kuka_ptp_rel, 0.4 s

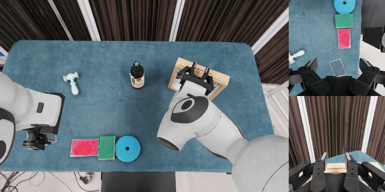R joints 9 -3 5 -147 -127 128 107, 571 -220 269, 88 -42 -22, -43 -90 0, 35. L joints 1 -42 -1 -153 1 112 45, 330 255 318, 1 3 -100, -100 1 -1, 85. Camera 225 -14 837, 37 0 -93, 3 -100 1

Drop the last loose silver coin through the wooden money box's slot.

R: PTP_REL {A1 -0.06, A2 -3.46, A3 -1.68, A4 -0.42, A5 22.86, A6 11.16, A7 -18.91}
